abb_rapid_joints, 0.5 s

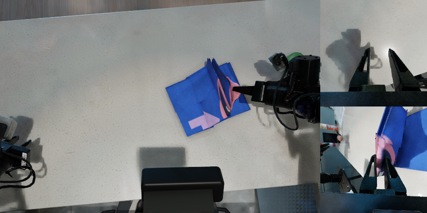R joints 4 113 -54 -18 49 19, 401 -179 148, 29 79 -55, 14 -60 -79, 12. L joints 22 77 -22 -11 -24 29, 272 365 169, 54 -15 -83, -27 -96 0, 29. Camera 141 30 1014, 25 0 -97, -1 -100 0
T_ROB_R: MoveAbsJ [3.8,112.5,-54.0,-18.2,49.0,19.1], vmax, fine, tool0;
T_ROB_R: g_MoveTo 11.8;
T_ROB_L: MoveAbsJ [22.1,76.8,-22.3,-11.2,-24.3,28.6], vmax, fine, tool0;
T_ROB_L: g_MoveTo 28.9;

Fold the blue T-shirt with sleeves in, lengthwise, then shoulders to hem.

T_ROB_R: MoveAbsJ [-2.5,123.8,-57.4,-20.2,57.7,19.6], vmax, fine, tool0;
T_ROB_R: g_MoveTo 0.0;
T_ROB_L: g_MoveTo 30.2;
